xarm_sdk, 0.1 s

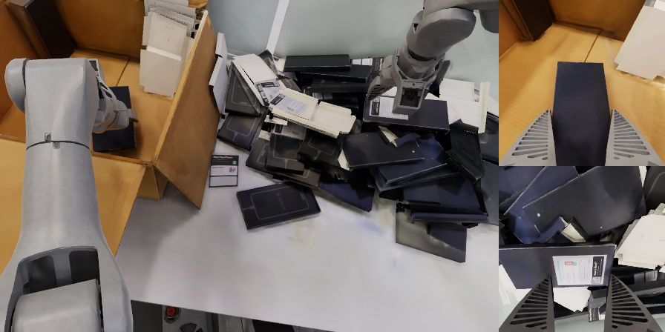R 661 -345 189, 23 -44 -87, 43 85 -31, 96. L 736 344 36, 50 5 -87, 9 -100 0, 102. Camera 256 188 686, 43 -24 -87, -17 -97 18
right.set_servo_cartesian([661.4, -345.0, 188.6, -160.2, 22.8, 161.0])
right.set_gripper_position(681)
left.set_servo_cartesian([736.3, 344.3, 36.3, -179.9, -30.1, 5.3])
left.set_gripper_position(726)

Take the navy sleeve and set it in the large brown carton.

right.set_servo_cartesian([658.9, -348.4, 178.5, -159.6, 22.3, 161.5])
right.set_gripper_position(686)
left.set_servo_cartesian([734.3, 344.4, 26.6, -179.9, -29.8, 5.3])
left.set_gripper_position(700)
